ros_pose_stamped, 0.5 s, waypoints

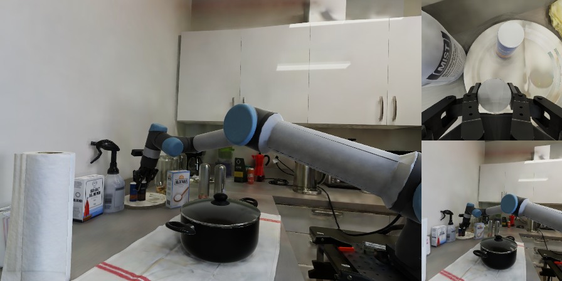R 908 -346 95, 30 -10 -95, -31 -95 0, 37. Camera 401 528 320, 21 -98 0, -98 -21 4
pose: {position: {x: 0.9081, y: -0.3462, z: 0.0948}, orientation: {x: 0.975, y: -0.155, z: 0.158, w: 0.024}}
gripper: {position: 0.0366}

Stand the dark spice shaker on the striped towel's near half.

pose: {position: {x: 0.8568, y: -0.3232, z: 0.1381}, orientation: {x: 0.977, y: -0.145, z: 0.153, w: 0.024}}
gripper: {position: 0.0000}
